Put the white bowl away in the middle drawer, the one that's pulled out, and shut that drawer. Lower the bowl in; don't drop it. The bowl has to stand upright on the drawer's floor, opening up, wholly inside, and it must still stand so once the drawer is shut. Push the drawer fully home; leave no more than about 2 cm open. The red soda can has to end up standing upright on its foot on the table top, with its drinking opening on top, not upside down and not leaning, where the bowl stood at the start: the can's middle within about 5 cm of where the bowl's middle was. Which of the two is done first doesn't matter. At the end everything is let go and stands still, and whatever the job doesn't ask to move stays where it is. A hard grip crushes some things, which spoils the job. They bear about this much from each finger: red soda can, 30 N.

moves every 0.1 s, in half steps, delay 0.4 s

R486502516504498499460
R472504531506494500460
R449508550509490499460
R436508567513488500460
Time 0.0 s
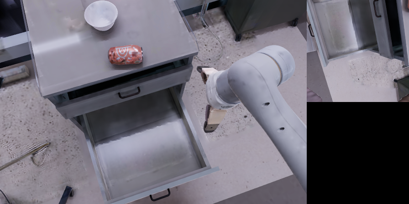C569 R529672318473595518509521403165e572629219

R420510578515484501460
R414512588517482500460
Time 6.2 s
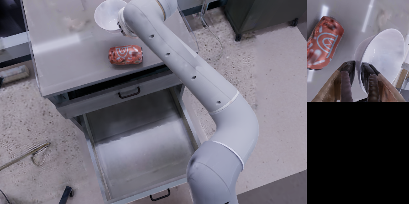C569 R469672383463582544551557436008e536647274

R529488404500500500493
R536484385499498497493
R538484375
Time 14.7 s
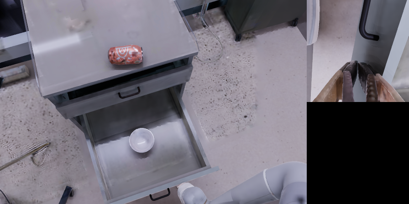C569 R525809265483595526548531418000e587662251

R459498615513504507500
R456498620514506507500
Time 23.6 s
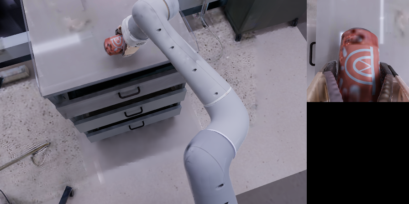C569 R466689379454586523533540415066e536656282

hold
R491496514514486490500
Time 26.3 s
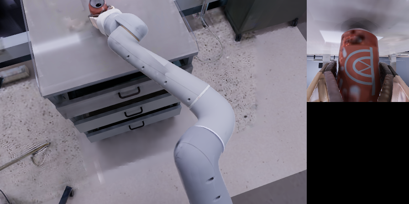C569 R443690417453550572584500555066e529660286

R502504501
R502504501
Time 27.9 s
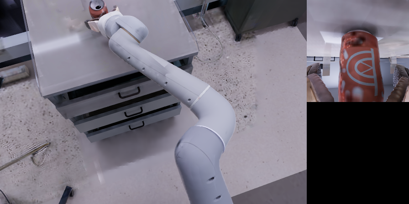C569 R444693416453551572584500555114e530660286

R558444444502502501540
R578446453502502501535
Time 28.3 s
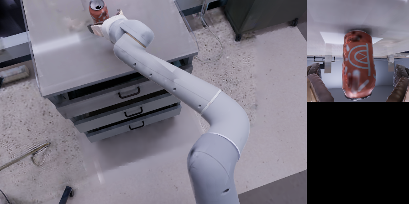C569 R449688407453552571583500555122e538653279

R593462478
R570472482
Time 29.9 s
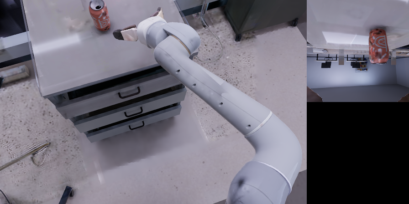C569 R479674395453551572584500554164e558644261

hold
hold
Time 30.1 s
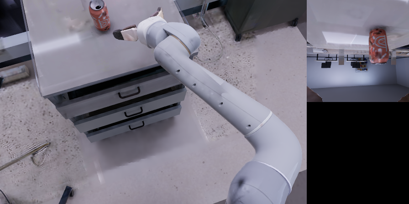C569 R479674395453551572584500554164e558644261

hold
hold
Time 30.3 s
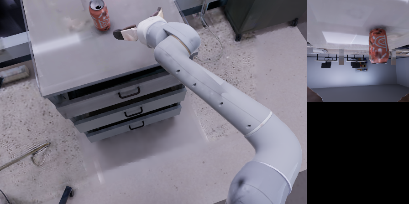C569 R479674395453551572584500554164e558644261

hold
hold
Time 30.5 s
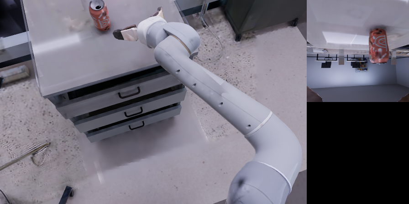C569 R479674395453551572584500554164e558644261

done
